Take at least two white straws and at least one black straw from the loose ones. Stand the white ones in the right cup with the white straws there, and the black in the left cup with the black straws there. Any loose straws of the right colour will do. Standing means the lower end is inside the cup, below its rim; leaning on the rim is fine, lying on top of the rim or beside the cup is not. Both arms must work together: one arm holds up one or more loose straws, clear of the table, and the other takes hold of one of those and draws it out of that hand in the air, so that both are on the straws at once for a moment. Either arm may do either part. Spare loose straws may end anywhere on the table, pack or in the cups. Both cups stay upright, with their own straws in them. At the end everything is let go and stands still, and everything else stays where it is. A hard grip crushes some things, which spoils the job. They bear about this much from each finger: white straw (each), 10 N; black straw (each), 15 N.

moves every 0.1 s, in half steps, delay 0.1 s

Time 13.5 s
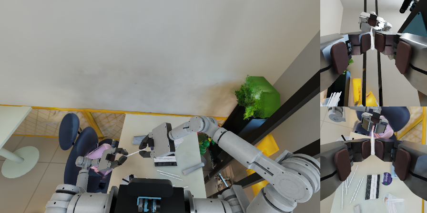C550 R481715339443582509490483598019e602610273 L453738340575435492493504400017e382792272

R502498501 L500500500500500500540
R504494500 L500500500500500500540
R507490499 L500500500500500500540
R512486499 L500500500500500500528
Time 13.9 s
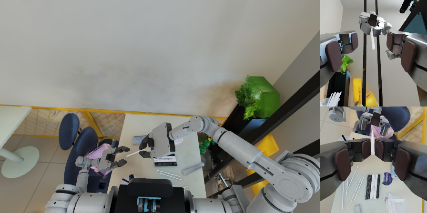C550 R482714339443582508490483598019e602610273 L453738340575435492493504400083e382792272

R513484502 L500500500500500500509
R511486501
R511486501
R509490500
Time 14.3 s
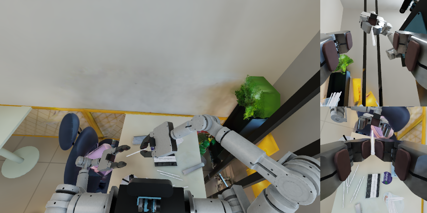C550 R484711338443582508490483598019e604610272 L453738340575435492493504400100e382792272

R511486501 L493492501499500497500
R516480499 L485484499501500494500
R518476500 L482480500499500493500
R520476500 L483480503499500493500
